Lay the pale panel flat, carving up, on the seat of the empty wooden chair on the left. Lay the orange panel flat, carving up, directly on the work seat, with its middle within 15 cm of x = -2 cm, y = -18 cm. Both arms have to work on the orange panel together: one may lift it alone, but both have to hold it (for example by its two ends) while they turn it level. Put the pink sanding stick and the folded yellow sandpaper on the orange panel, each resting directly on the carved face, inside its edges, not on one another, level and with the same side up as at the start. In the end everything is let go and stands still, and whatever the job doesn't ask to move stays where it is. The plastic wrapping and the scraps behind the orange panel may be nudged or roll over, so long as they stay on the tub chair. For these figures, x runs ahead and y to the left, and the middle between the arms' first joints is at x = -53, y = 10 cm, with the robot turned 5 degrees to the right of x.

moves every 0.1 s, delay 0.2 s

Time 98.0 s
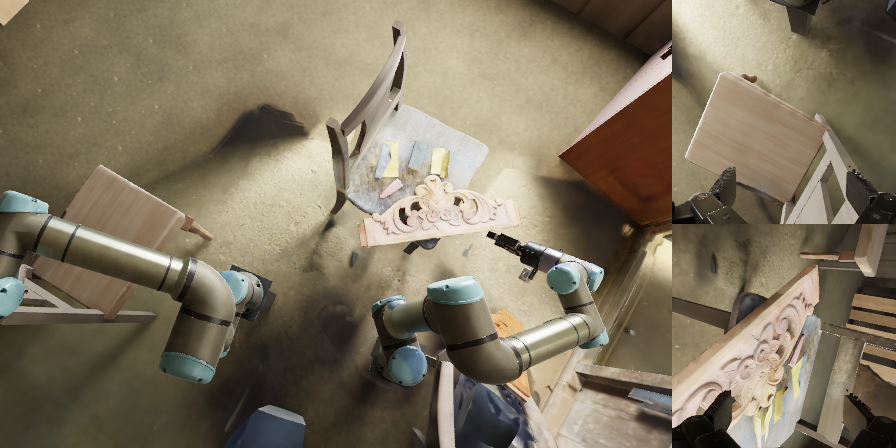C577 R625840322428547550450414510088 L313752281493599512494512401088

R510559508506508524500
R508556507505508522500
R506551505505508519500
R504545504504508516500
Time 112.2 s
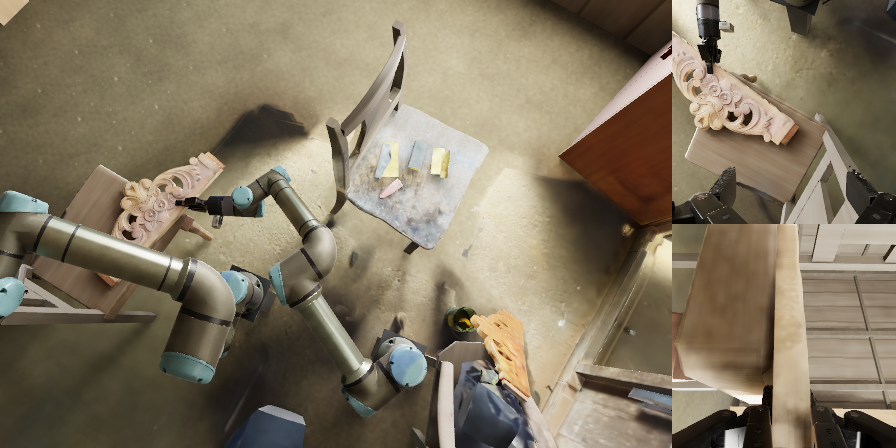C577 R346884361400500504500400500024 L313752281493599512494512401088

hold
hold
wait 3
R500500500500500500523
R500500500500500500523
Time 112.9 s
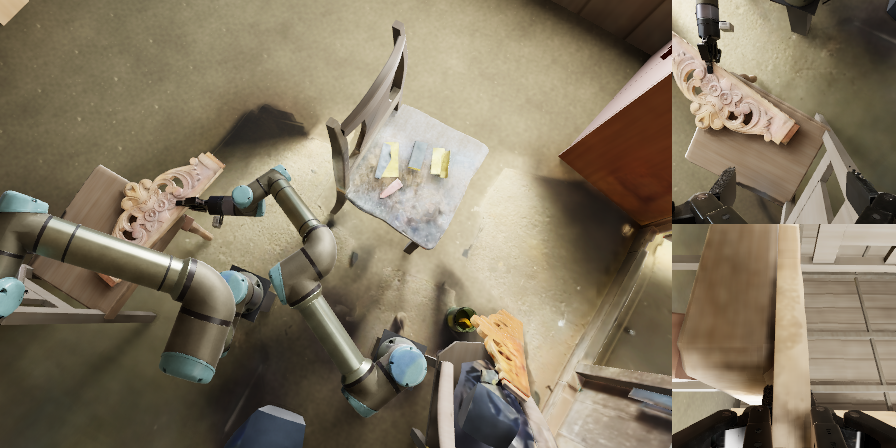C577 R346884361400500503500400500024 L313752281493599512494512401088

R500500500500500500523
R500500500500500500516
hold
hold
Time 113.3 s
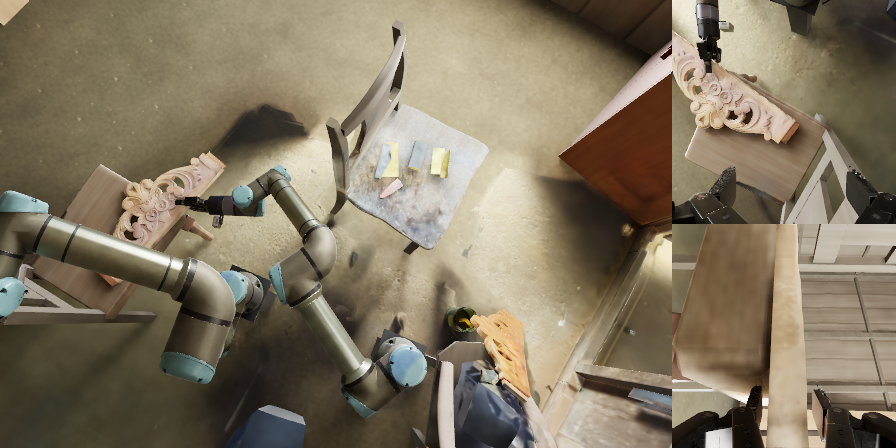C577 R346884361400500503500400500047 L313752281493599512494512401088

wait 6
R506500500
R512500500
R516499500
R516497500
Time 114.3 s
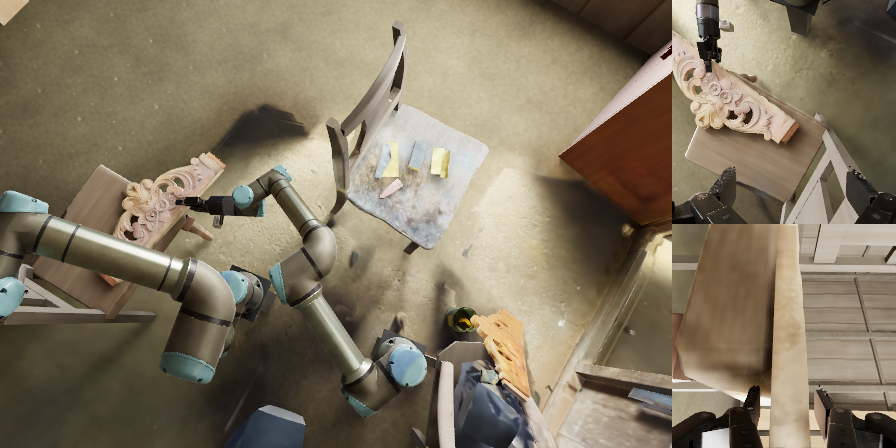C577 R348885361400500503500400501047 L313752281493599512494512401088

R516498500
R516497501
R516497501
R516497500
